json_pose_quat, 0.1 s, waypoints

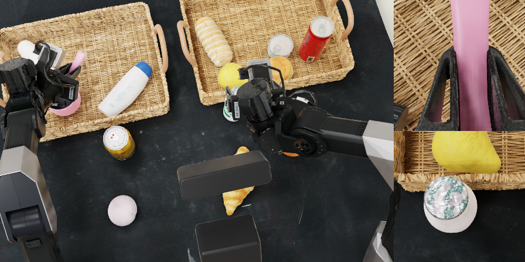R 414 -138 180, 77 -5 -64, -7 -100 -1, 94. L 589 232 89, 65 -51 -57, -62 -78 0, 18. Camera 72 59 1142, 28 -7 -96, -23 -97 0
{"right": {"position": [0.414, -0.138, 0.180], "rotation": [0.011, 0.906, -0.032, 0.423], "gripper": 0.094}, "left": {"position": [0.589, 0.232, 0.089], "rotation": [0.154, 0.836, -0.290, 0.440], "gripper": 0.018}}

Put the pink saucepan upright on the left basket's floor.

{"right": {"position": [0.415, -0.126, 0.177], "rotation": [0.007, 0.908, -0.033, 0.418]}, "left": {"position": [0.589, 0.234, 0.075], "rotation": [0.155, 0.836, -0.291, 0.438], "gripper": 0.000}}
